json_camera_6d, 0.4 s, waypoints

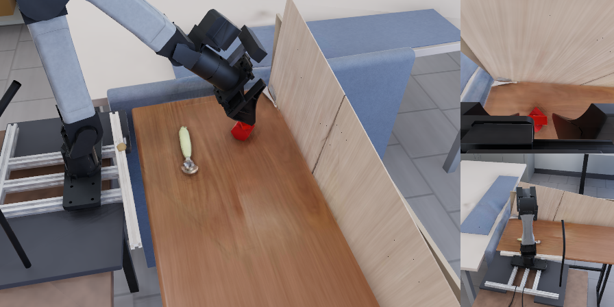R 32 -94 1011, 69 35 63, 28 67 -68, 72. Camera 705, 0 -72 -70
{"arm": {"position": [0.032, -0.094, 1.011], "rotation": [0.660, -0.655, -0.368, 0.285, 0.671, -0.684], "gripper": 0.072}}

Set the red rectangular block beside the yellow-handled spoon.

{"arm": {"position": [0.025, -0.079, 1.018], "rotation": [0.673, -0.659, -0.334, 0.311, 0.663, -0.681], "gripper": 0.072}}
